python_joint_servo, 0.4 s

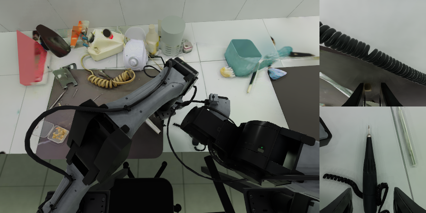R joints 55 99 71 -52 22 61, 251 -89 103, 41 -8 -91, -15 -99 2, 46. L joints -43 147 125 -88 -8 21, 315 76 17, -15 33 -93, -91 -41 0, 18. Camera 177 66 534, 31 -2 -95, -1 -100 1
right.servo_j([0.965, 1.733, 1.244, -0.901, 0.388, 1.073])
right.gripper.move(0.046)
left.servo_j([-0.750, 2.560, 2.188, -1.543, -0.139, 0.375])
left.gripper.move(0.018)

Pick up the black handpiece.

right.servo_j([0.956, 1.749, 1.226, -0.865, 0.386, 1.064])
right.gripper.move(0.042)
left.servo_j([-0.741, 2.491, 2.085, -1.457, -0.119, 0.389])
